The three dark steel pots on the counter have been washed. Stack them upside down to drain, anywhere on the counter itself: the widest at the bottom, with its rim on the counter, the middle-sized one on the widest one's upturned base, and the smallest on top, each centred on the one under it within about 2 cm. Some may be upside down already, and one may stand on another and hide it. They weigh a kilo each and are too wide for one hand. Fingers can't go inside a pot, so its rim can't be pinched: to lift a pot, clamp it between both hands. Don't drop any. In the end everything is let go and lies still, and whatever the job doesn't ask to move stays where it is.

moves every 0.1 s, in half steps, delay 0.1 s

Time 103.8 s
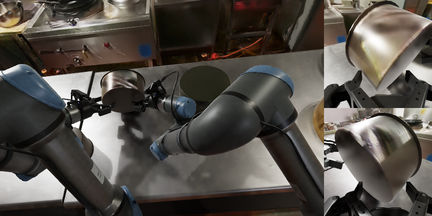C552 R452680414429539558564504576088 L419679409554545571582491443088

R496500497 L502502500
R494500497 L504502501
R495500495 L504502499
R495500495 L506502499
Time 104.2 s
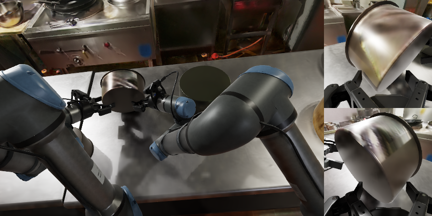C552 R452680414429539559565504576088 L419679409554545571582491443088

R493500495 L506502499
R493500495 L506502499
R493500495 L504502499
R493500493 L504502499
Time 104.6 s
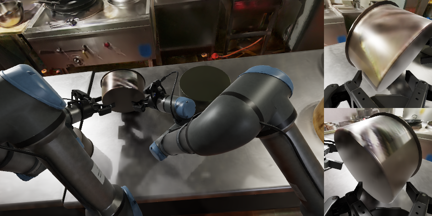C552 R452680414429539559565503576088 L419679409554545571582491444088

R493500493 L504502499
R493500493 L504502499
R493500493 L504502499
R493500493 L504502499
R493500493 L504502499
R493500493 L504502499
R493500493 L504502499
R493500493 L504502499
R493500493 L504502499
R493500493 L504502499
R493500493 L506502499
R491500493 L506502499
R491500493 L506502499
R491498493 L508502499
R491496491 L508500499
R489494490498498500500 L508498497496500497500
R490490488496498499500 L507496497494502497500
R490488488494498499500 L507494495492502497500
R490486486492498499500 L507492495492502499500
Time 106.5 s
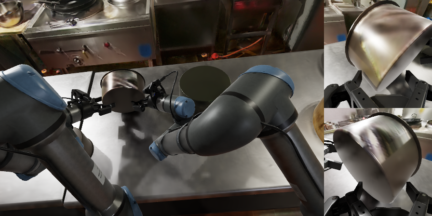C552 R452679414430540559566504575088 L419679408554547570582489444088

R490484484490498499500 L507490495492500499500
R490484482488498500500 L507488495490502499500
R492482483488496500500 L507486493488502496500
R492482485486496500500 L507484493488502498500
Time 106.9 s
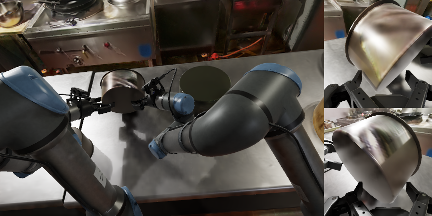C552 R452678412431545557566508574088 L419677407554551567582485445088

R492480485486496500500 L509486493488500498500
R492480485486498500500 L509486495488502498500
R492480485488498500500 L509486493486502496500
R492480487488498500500 L509486493486502496500
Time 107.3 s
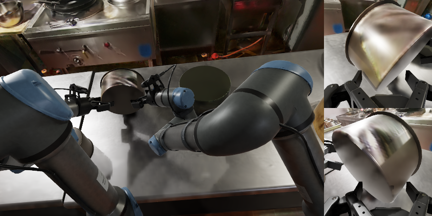C552 R452677411431550552566514574088 L419676406555555563582480446088

R492482487486496500500 L509488495486500498500
R490482486486496500500 L507488497486500498500
R490480486486496500500 L507488497486502498500
R490480488488498500500 L507488495486502496500
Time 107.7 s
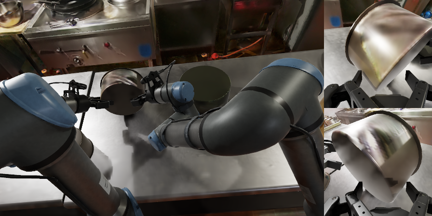C552 R452675410432556547566520572088 L419674405555560558582474449088

R491480491486498500500 L508488497488502498500
R491480491486498500500 L508490497488500498500
R491480491486498500500 L508490499486502498500
R491480491488496500500 L506490499486502496500
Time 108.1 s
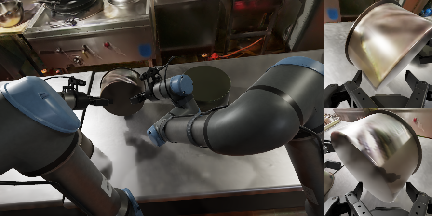C552 R452674409433561542567525570088 L420672404556564553582470451088

R491482493488496500500 L506490499486502496500
R491482493486496502500 L508490499486500496500
R491482495486498502500 L508490501486500498500
R491482495486498500500 L508492501486500498500
